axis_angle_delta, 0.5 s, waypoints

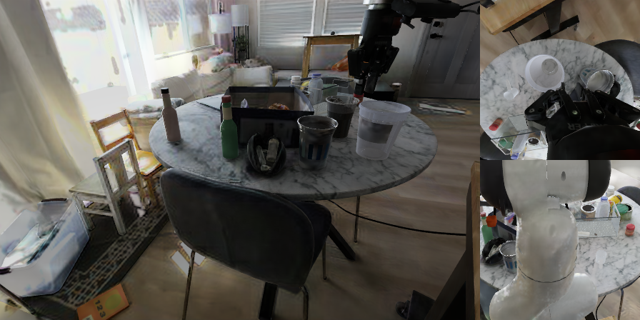R 422 -69 190, 3 1 -100, 42 91 2, 35. Camera 271 570 332, 58 -65 -49, -76 -64 -4

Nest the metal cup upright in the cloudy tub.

position: 5.8 8.7 -1.9; rotation: -0.20 0.48 0.85 4.4; gripper: 3.5
